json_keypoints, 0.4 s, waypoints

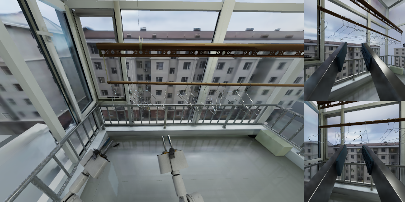R 495 -97 -6, 89 20 41, 21 -98 0, 30. L 491 275 -33, 78 -48 41, -52 -85 1, 29. Base. Camera 49 -1 508, 88 0 -47, 0 -100 0
{"right": {"points": [387.7, -120.1, -55.4, 489.2, -72.1, -6.1, 499.9, -121.0, -6.0]}, "left": {"points": [397.8, 331.8, -82.8, 478.1, 253.7, -33.3, 504.0, 295.6, -33.5]}, "base": [0.0, 0.0, 0.000]}

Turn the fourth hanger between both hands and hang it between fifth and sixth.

{"right": {"points": [387.6, -120.0, -55.3, 489.2, -72.7, -6.0, 499.7, -120.3, -5.9]}, "left": {"points": [398.0, 331.7, -82.7, 478.5, 254.0, -33.0, 503.9, 295.4, -33.3]}, "base": [2.1, -19.2, 0.027]}
